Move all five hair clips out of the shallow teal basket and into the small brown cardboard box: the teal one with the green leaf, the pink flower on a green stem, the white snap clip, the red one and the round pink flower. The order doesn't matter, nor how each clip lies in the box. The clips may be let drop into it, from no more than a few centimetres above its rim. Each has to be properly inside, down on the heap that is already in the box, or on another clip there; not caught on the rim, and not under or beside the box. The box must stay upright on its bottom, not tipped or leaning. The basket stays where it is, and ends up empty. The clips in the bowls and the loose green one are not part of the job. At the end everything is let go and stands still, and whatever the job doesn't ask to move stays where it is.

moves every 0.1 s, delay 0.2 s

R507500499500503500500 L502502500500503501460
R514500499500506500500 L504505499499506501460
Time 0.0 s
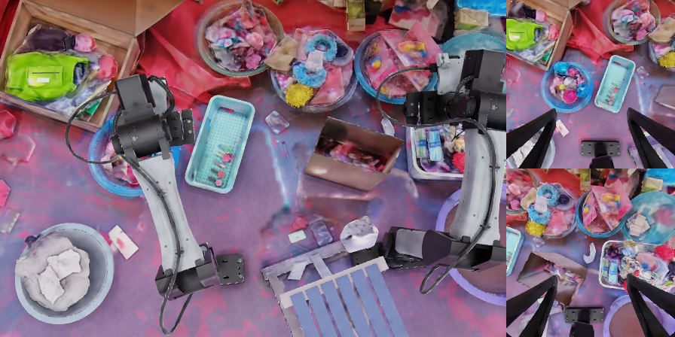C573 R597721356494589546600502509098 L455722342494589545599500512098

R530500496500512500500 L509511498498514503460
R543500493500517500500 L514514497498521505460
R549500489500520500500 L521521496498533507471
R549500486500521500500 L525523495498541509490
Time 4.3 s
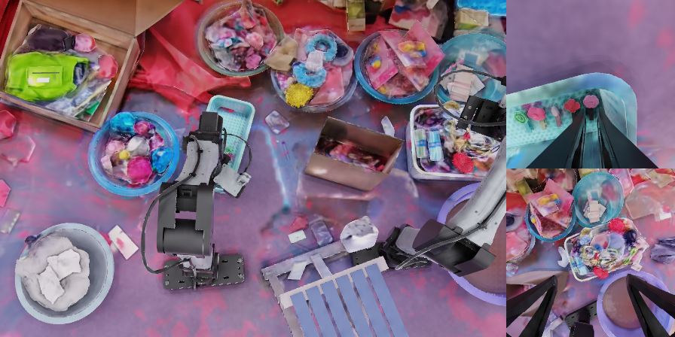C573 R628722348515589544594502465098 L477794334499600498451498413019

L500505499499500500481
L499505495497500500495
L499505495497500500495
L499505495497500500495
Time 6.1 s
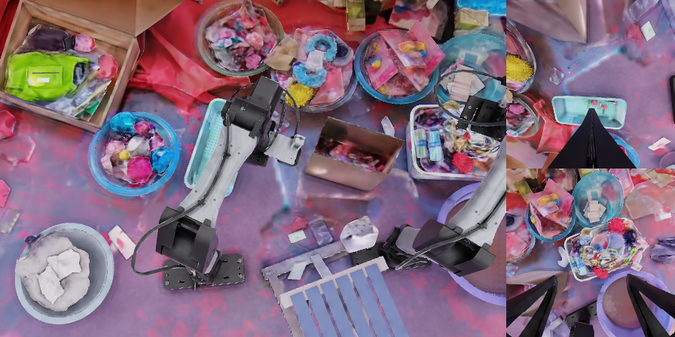C573 R628722348515589544594502465098 L508753339514599507475510404000

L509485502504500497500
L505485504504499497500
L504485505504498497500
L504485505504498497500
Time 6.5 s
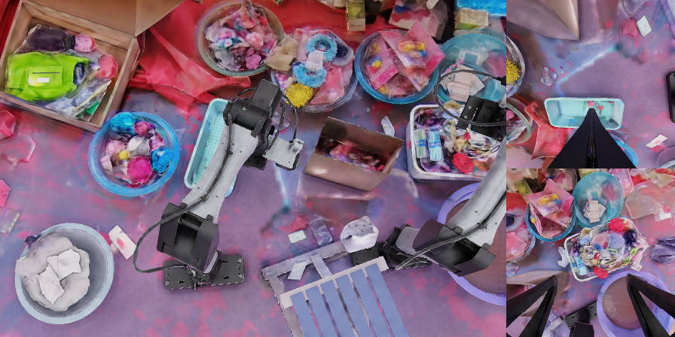C573 R628722348515589544594502465098 L507755338512599505472508404000

L502486505503495496515
L499491502501493497515
L493498500498486496510
L489501499496479496500
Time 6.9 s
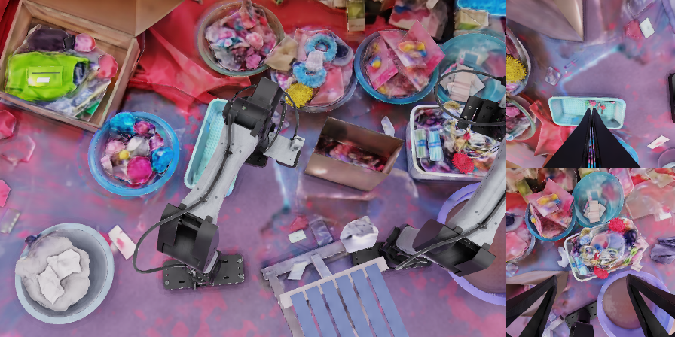C573 R628722348515589544594502465098 L508753339513599507474510404014

L482507497492468494500
L478514495489460493500
L474520494486451492500
L474523494485445491500
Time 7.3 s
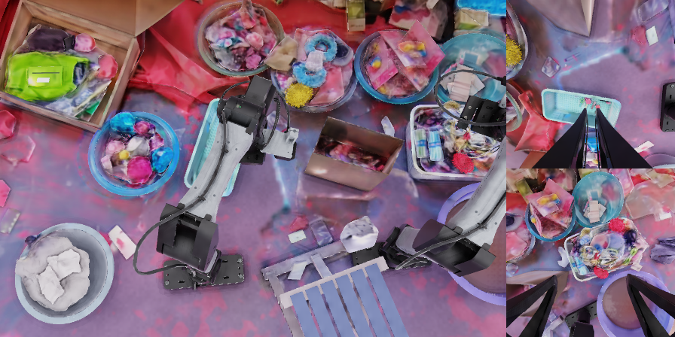C573 R628722348515589544594502465098 L502756339514599503506503400014

L475526494484440490500
L477528494483438490500
L482530494483437490500
L486532494482438490500
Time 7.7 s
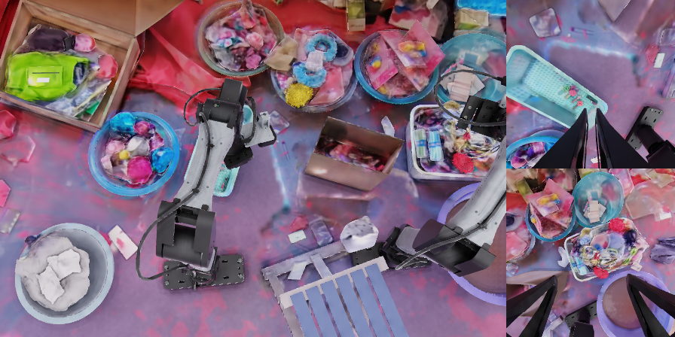C573 R628722348515589544594502465098 L493764339519598499555489417014

L492530494483445490500
L495528494484451491500
L499522494487463493500
L500516493489473494500
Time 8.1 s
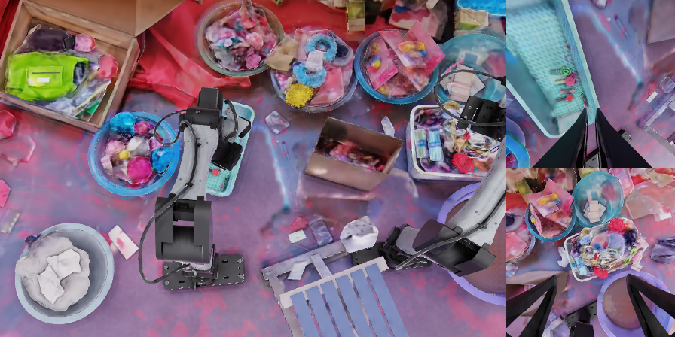C573 R628722348515589544594502465098 L489774339527596499590474465014

L500514495493482495500
L500514495495487496500
L500513494495492497500
L500510494496495498500
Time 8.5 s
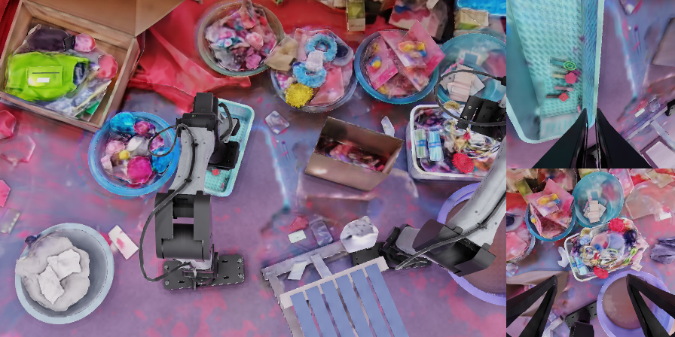C573 R628722348515589544594502465098 L489778339530595499594470483014

L499508495497496498500
L499507495498497498500
L499506495498498498500
L499505495498498498500
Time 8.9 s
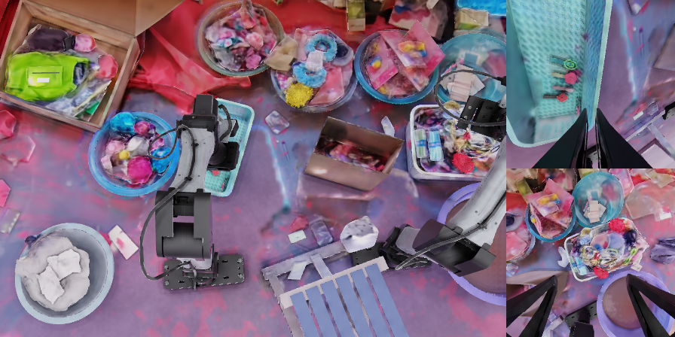C573 R628722348515589544594502465098 L489779339530595499594470485014

L499505495498498498500
L499504497
L500502498
hold
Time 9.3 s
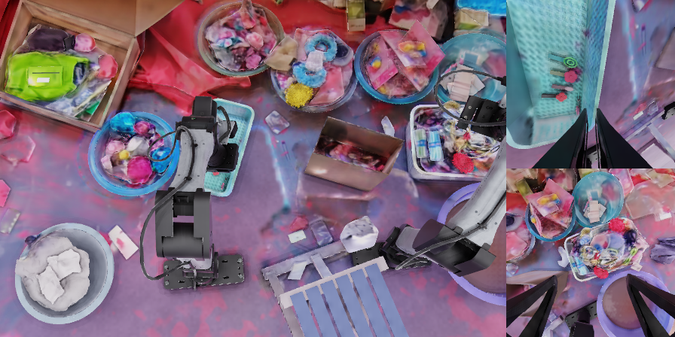C573 R628722348515589544594502465098 L489780338531595498594469487014

hold
hold
hold
L495510498498503506500
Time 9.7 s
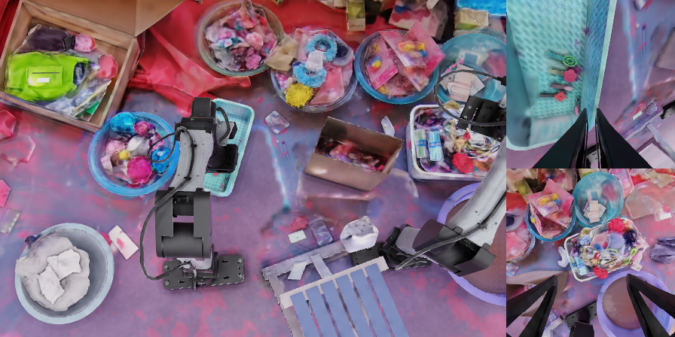C573 R628722348515589544594502465098 L489780338532595498594468487014

L491519495497506512500
L489526494497506512500
L490526495498505510500
L492524496499504507500
L495523497500504505500
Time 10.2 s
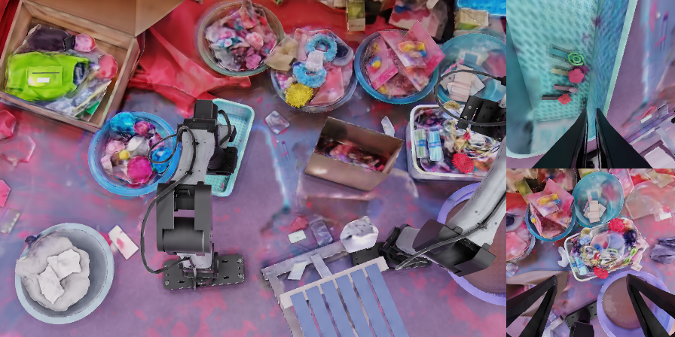C573 R628722348515589544594502465098 L487787337526597495596474487014

L496519497500504504500
L497516497499504503500
L498511498499504503500
L498509498500504503500
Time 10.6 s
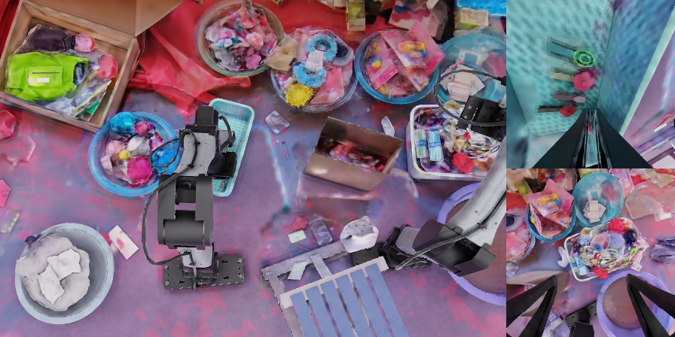C573 R628722348515589544594502465098 L486793336524597495596476487014

L498508498500504503486
L498508497499504503486
L498507495498503503500
L498506495498503503500
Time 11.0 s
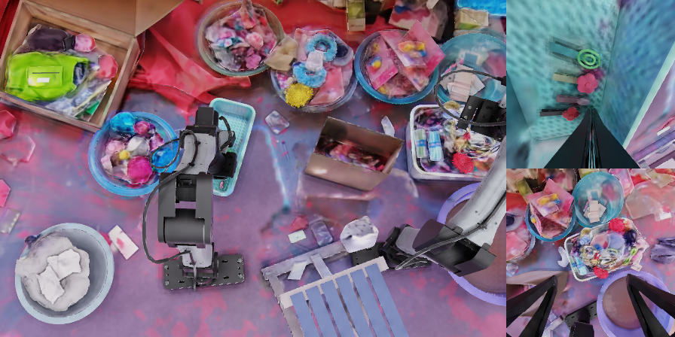C573 R628722348515589544594502465098 L486794337524597496596476486003

L498507495498503503500
L499495495498503503497
L500484495498503503497
L507463499500504502497
L513442509506505501497
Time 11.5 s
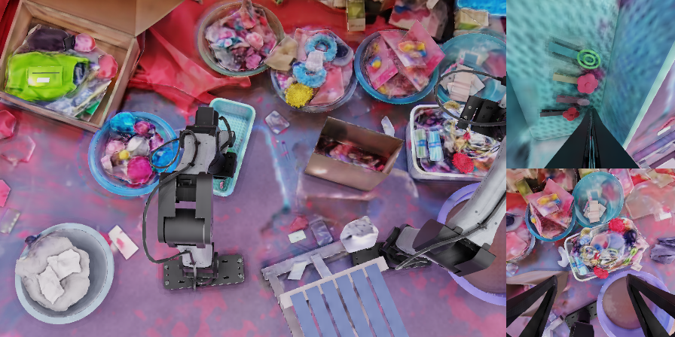C573 R628722348515589544594502465098 L486794335523597492596476486003

L526424523515508499497
L536416526520509498497
L546418523521510497497
L551423519520509497497
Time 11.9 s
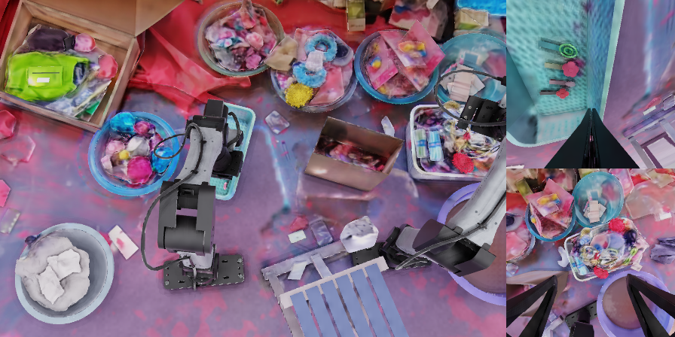C573 R628722348515589544594502465098 L493777335521597491594477476003

L555428516518509497497
L558430515518508496497
L561436514517508496497
L563444513515507497497
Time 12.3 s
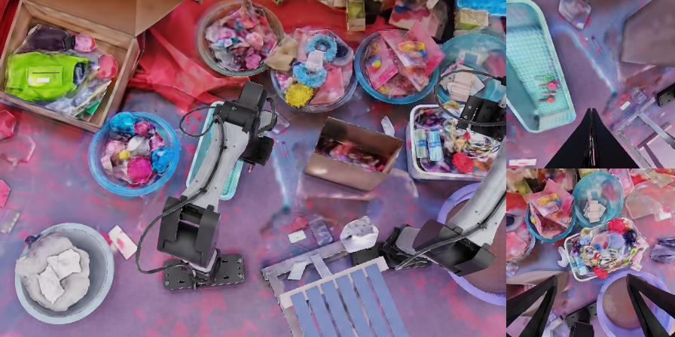C573 R628722348515589544594502465098 L512757340524597504588480458003

L566454513513507498497
L568457513514507497497
L569465513514507497497
L570471512514507497497
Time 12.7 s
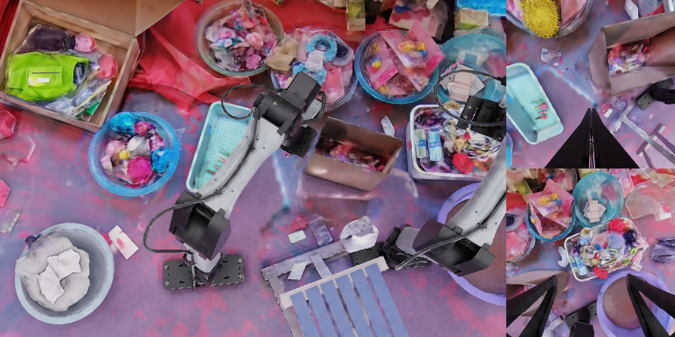C573 R628722348515589544594502465098 L535744343528595513581484443003

L561486511511504498497
L552497510507500498497
L533500509505497498497
L522497508505497497497
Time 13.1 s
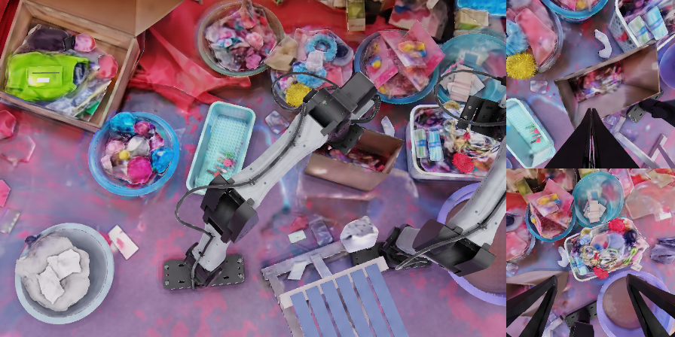C573 R628722348515589544594502465098 L558744345530594517575489434003

L510489506505497497497
L506484504505497496497
L504483504504498497497
L504484503504498497497
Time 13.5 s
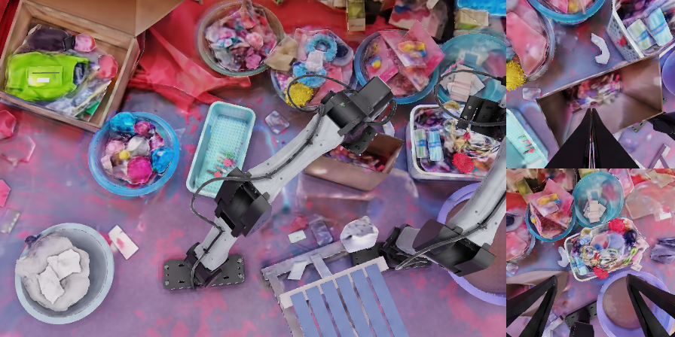C573 R628722348515589544594502465098 L562747347529594519576490435003

L504484502504499497497
L504484502504499497497
L503486501503499497497
L501489501502499498497
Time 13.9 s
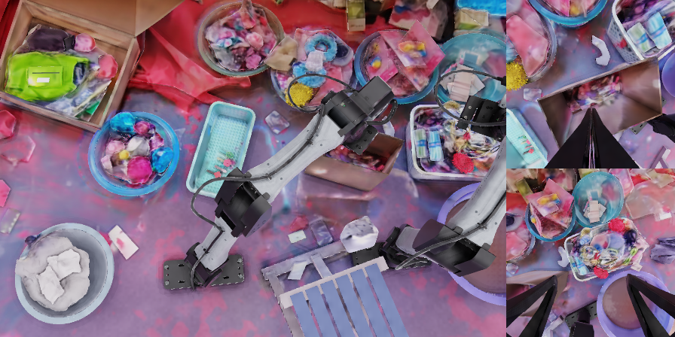C573 R628722348515589544594502465098 L563745347530593521576490436003

L500493500
L500495500
L499497499
L499498499
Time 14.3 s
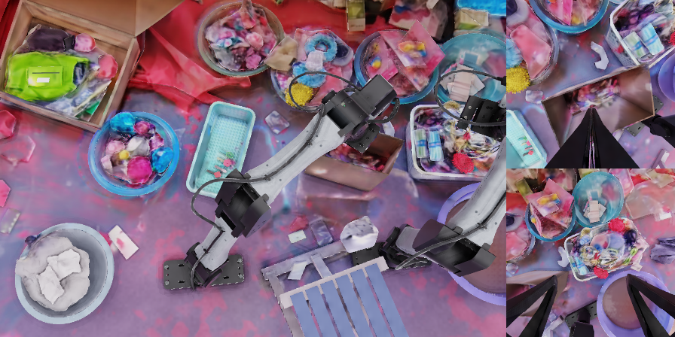C573 R628722348515589544594502465098 L563744348531592522576490436003

L499498499
hold
hold
hold
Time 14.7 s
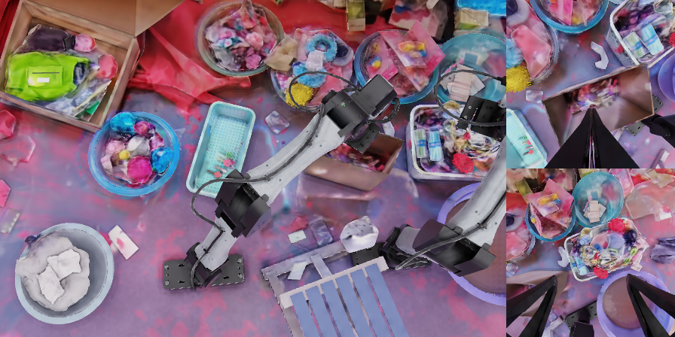C573 R628722348515589544594502465098 L563744348531593522576490436003

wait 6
L500499500501500500514
L500498500501500499507
hold
hold
L493496497
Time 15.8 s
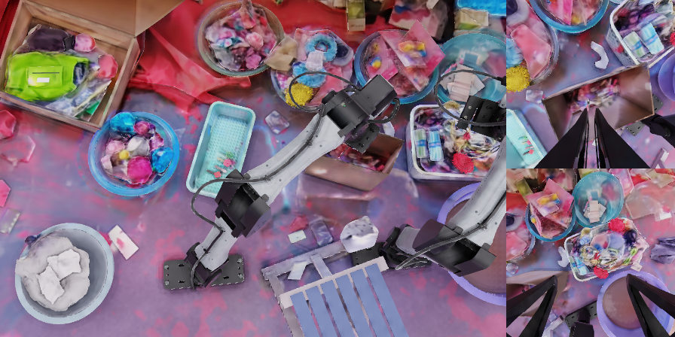C573 R628722348515589544594502465098 L563744348531593522576490436009

L486493493
L467493484499503502500
L451495478499506504500
L437504472498513507500
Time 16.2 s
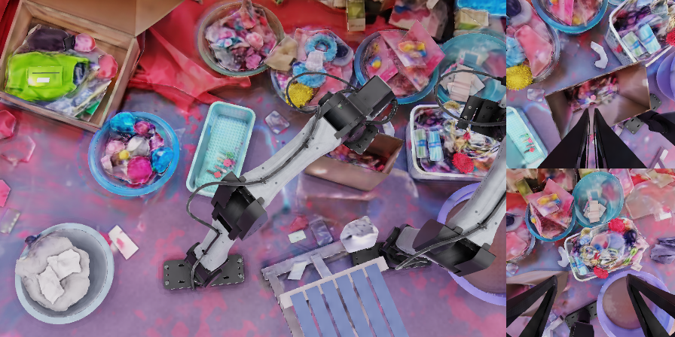C573 R628722348515589544594502465098 L560741345532592523576490436009

L429513470497518510500
L428524468495523512500
L432532466494527513500
L435539466494529513500
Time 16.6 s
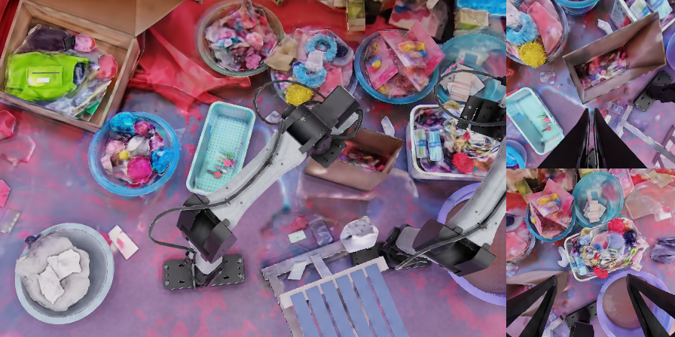C573 R628722348515589544594502465098 L537740335526595519569496428009

L436542466494530513500
L438546467494530513500
L440549467494530512500
L443554469494530512500
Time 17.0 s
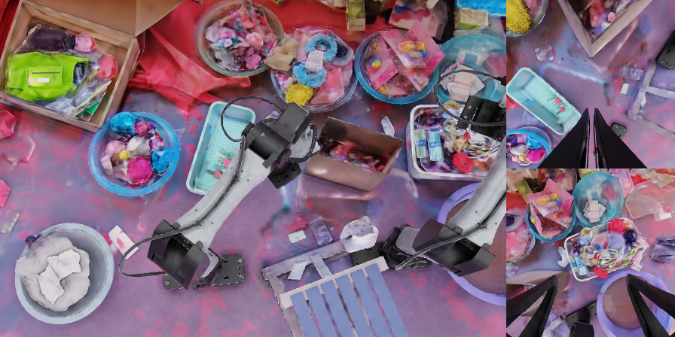C573 R628722348515589544594502465098 L515751325516598510549501413009

L445557472494530512500
L450562476495528512500
L454567478495526512500
L467557482495519509500
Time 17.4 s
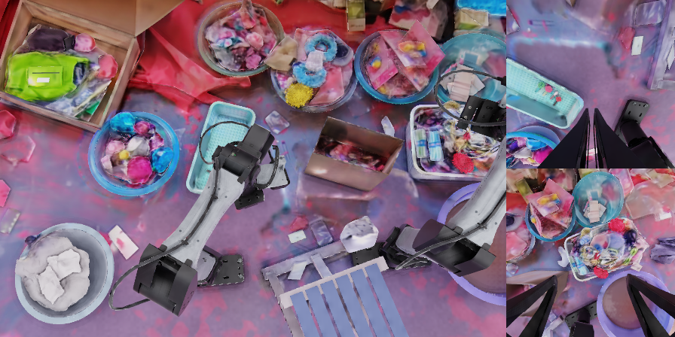C573 R628722348515589544594502465098 L495771315505600502523501403009

L477545485495513506500
L487530490496507503500
L492523491496504502500
L494516492496502501500
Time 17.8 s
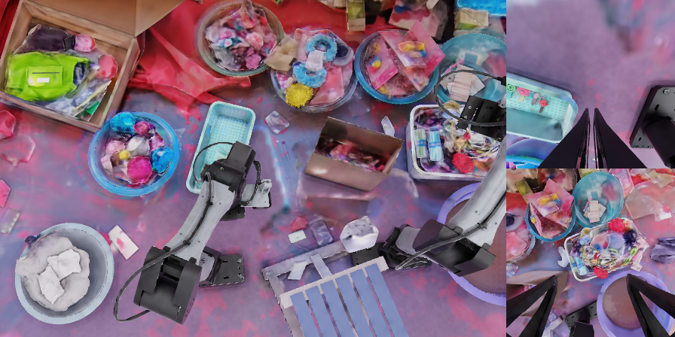C573 R628722348515589544594502465098 L489783313500600501511501401009

L495514492496501501500
L494512497495501501500
L494510502496500501500
L494510505495500501500
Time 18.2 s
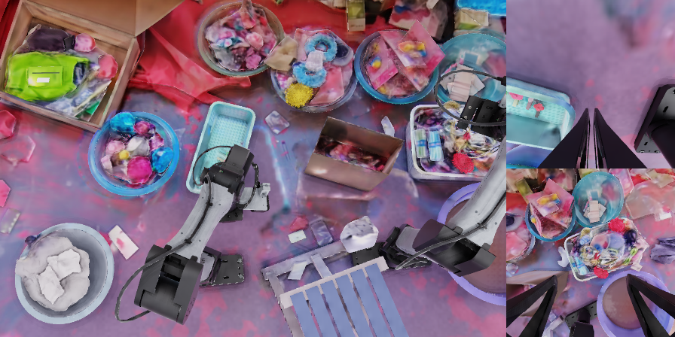C573 R628722348515589544594502465098 L488784313500600502510502401009

L495509509495501501500
L496507510496501501500
L498504512
L498503509
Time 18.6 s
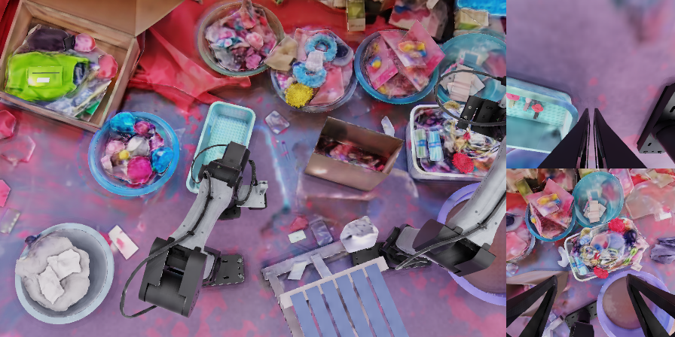C573 R628722348515589544594502465098 L487786315499600499510499401009

L498503507
L499503505
L499503503
L499504502
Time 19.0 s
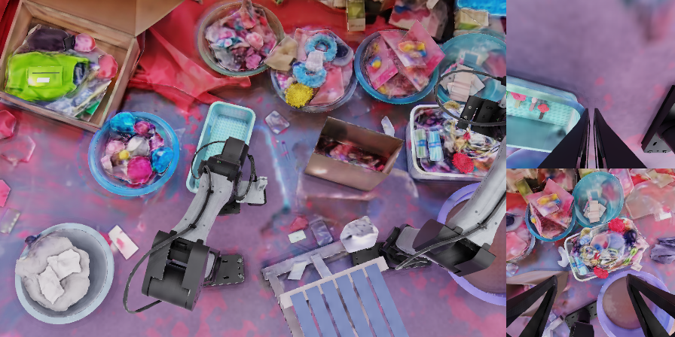C573 R628722348515589544594502465098 L487786317499600500510500400009

L499504502
L499504502
L500503502
L500501502
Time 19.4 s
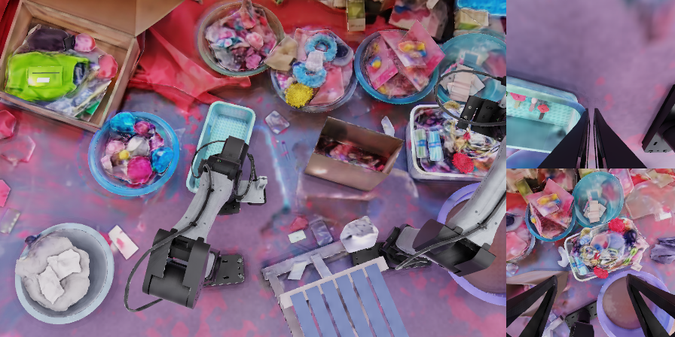C573 R628722348515589544594502465098 L487787317499600498510498400009

hold
hold
hold
hold
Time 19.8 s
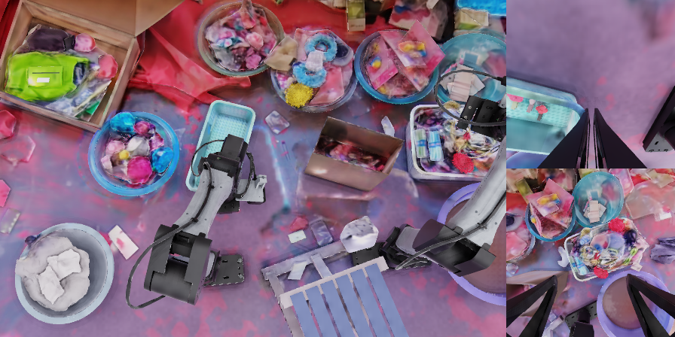C573 R628722348515589544594502465098 L486787317499600498510498400009

L500500503
L500500507
L500500508
L500500507
L500500504
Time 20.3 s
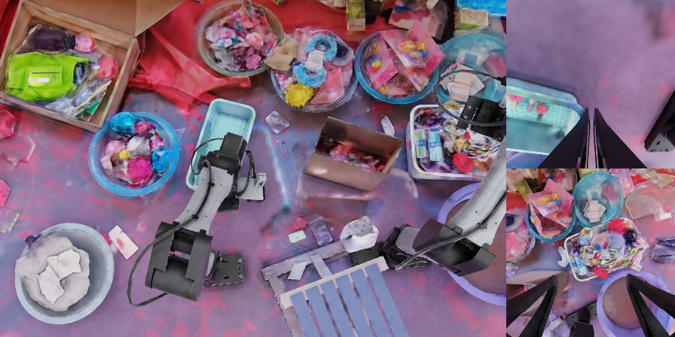C573 R628722348515589544594502465098 L486787319499600498510498401009

hold
hold
hold
hold
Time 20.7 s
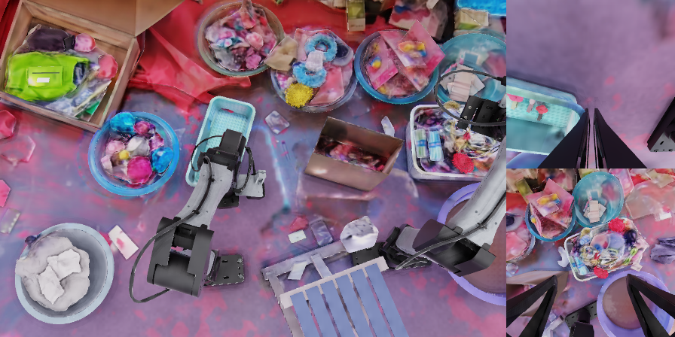C573 R628722348515589544594502465098 L486787320499600498510498400009

L501490498
L501479497
L497471506500505499508
L494468515502511499508
L486478532502520499500
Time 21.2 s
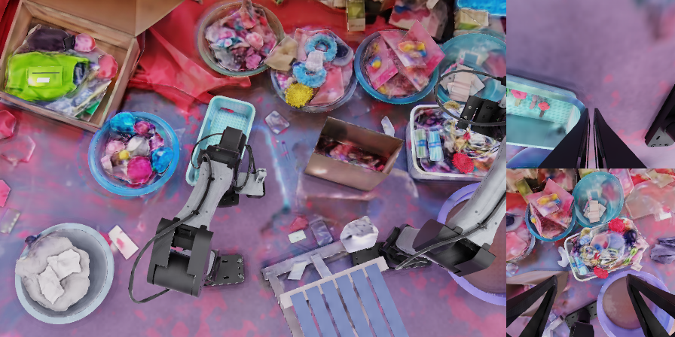C573 R628722348515589544594502465098 L486782321498600496509497400013

L480492542500528499500
L478510542497533500500
L480518538497535500500
L487517527499531500500
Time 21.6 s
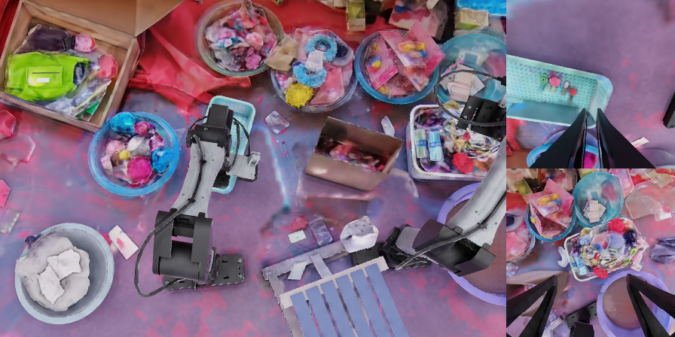C573 R628722348515589544594502465098 L479778337499600498487498401016

L492514516499525500500
L496509506499516500500
L498506503499509500500
L499503500499505500500
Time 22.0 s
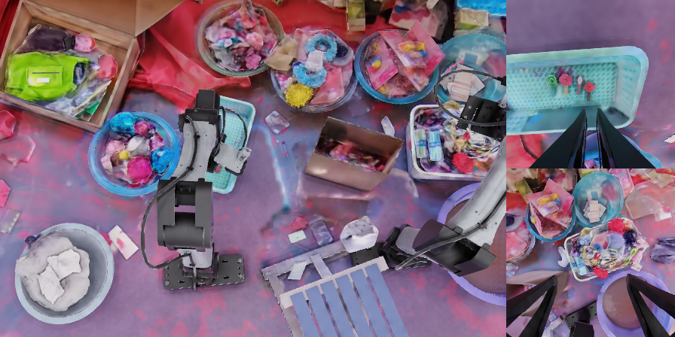C573 R628722348515589544594502465098 L476783343499600498465498406016

hold
hold
hold
hold
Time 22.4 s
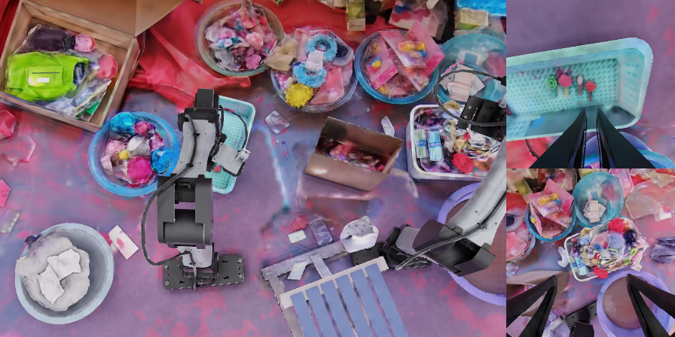C573 R628722348515589544594502465098 L475783344499600498462498408016

L500511499
L499520499499501500500
L498526495
L498531487495501500500
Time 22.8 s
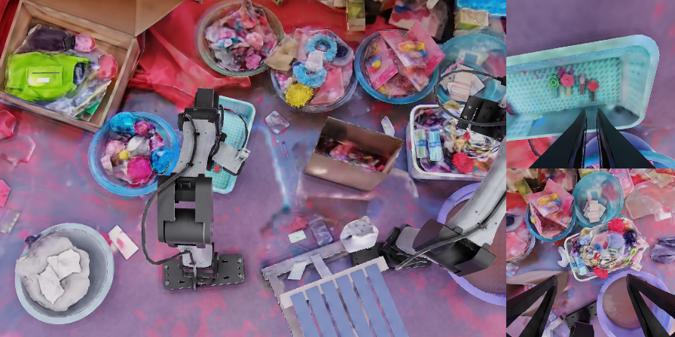C573 R628722348515589544594502465098 L475784347499600502461501408016

L499529485495501500500
L500525485495501500500
L500519485495500500500
L500516485495500500500
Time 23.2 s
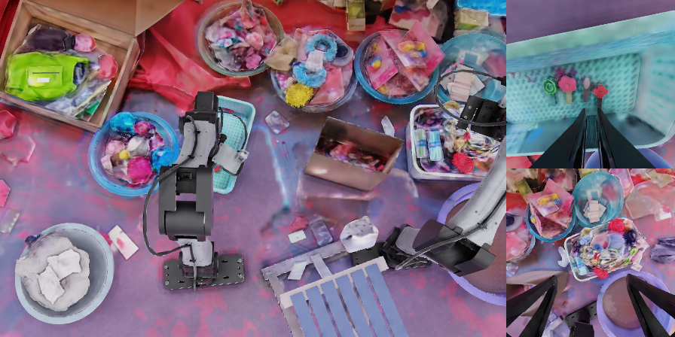C573 R628722348515589544594502465098 L475792347499600502461501408016

L500513485496500500483
L500511485496500500483
L500511485495500500500
L500511485495500500500
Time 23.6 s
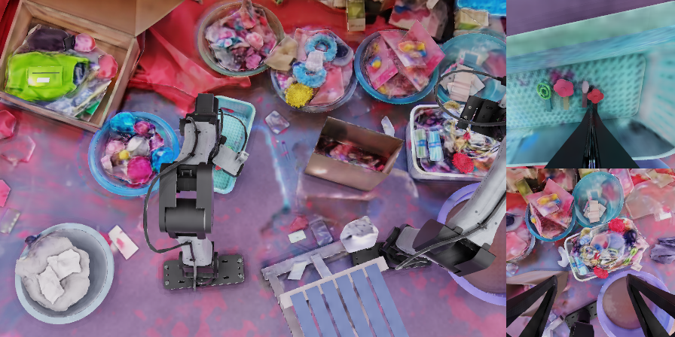C573 R628722348515589544594502465098 L475793347499600502460501408000

L500511485495500500500
L500511485495500500500
L500506486495500500500
L500501486495500500500
L501495486495500500500
L502488488496500500500
L508466490498499499500
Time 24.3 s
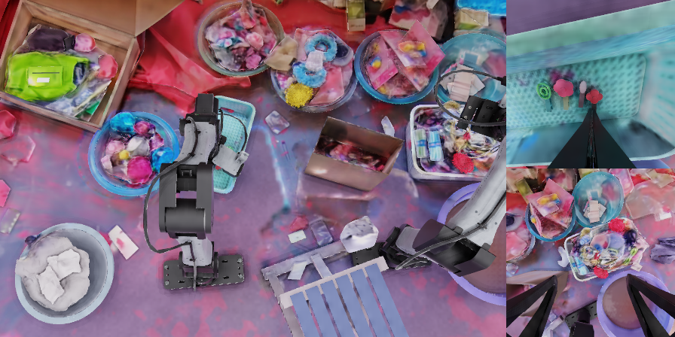C573 R628722348515589544594502465098 L475793345499600499460499408000

L515444498502498498500
L529426508508493495500
L542420511511489492500
L554426507510485490500
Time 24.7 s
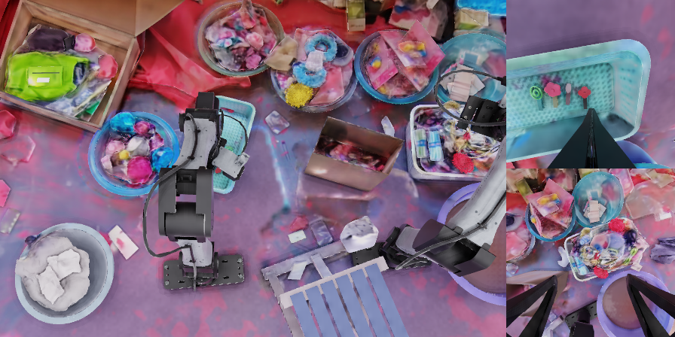C573 R628722348515589544594502465098 L479778343501600494462495408000

L560431503509482489500
L566438500508481488500
L568441497507479487500
L572446495506478487500
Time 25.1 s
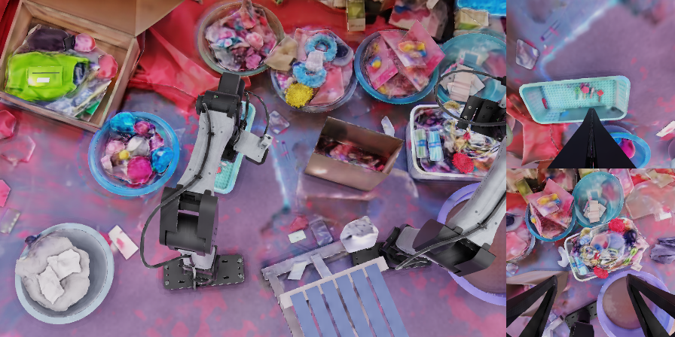C573 R628722348515589544594502465098 L495761345508600501470504405000

L574450494504478487500
L576459493503478487500
L576469493500478488500
L577480492499477489500
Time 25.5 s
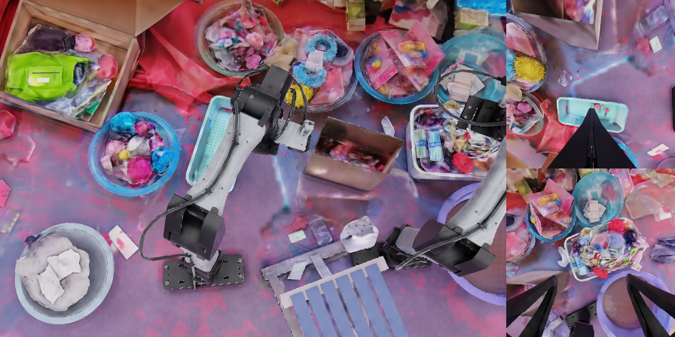C573 R628722348515589544594502465098 L520745345520597513485516402000

L578485494500477489500
L577492496501477490500
L576498497502477490500
L565506498501481494500
